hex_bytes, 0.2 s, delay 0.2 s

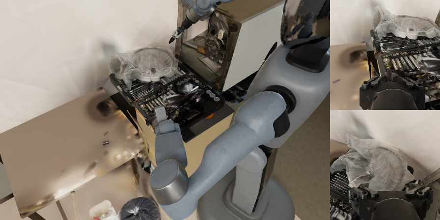R 43 717 1174, -48 84 26, 50 1 87, 103. L -83 900 769, -31 55 78, 93 2 36, 12. Camera 941, 0 75 66, 100 1 0

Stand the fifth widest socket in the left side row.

8008008008008008000007D28217FC84884F7D7FFF
